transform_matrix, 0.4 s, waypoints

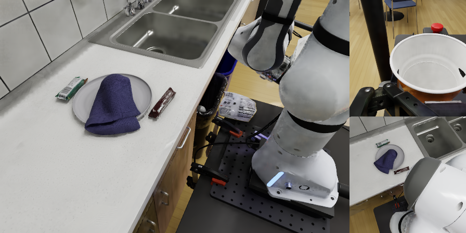R -84 -234 144, -92 -2 -39, -2 100 0, 81. Camera 129 420 625, 28 -61 -74, -91 -41 0
matrix: -0.390 -0.020 -0.921 -0.084 -0.008 1.000 -0.019 -0.234 0.921 0.000 -0.390 0.144; gripper: 0.081

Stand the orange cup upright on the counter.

matrix: -0.389 0.087 -0.917 0.037 0.039 0.996 0.078 -0.205 0.920 -0.005 -0.391 0.197
